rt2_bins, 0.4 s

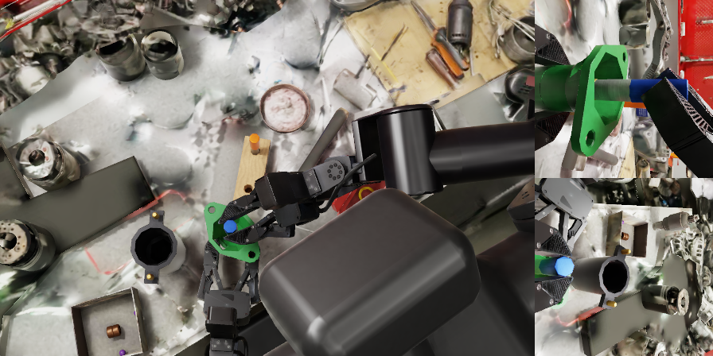R 256 51 171, 15 75 -64, 98 -19 0, 23. L 258 52 51, 81 -53 -24, -54 -84 0, 50. Camera 99 71 1203, 19 -11 -98, -49 -87 0

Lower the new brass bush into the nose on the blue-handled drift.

0 128 128 123 128 128 128 255 128 128 128 128 128 128 238
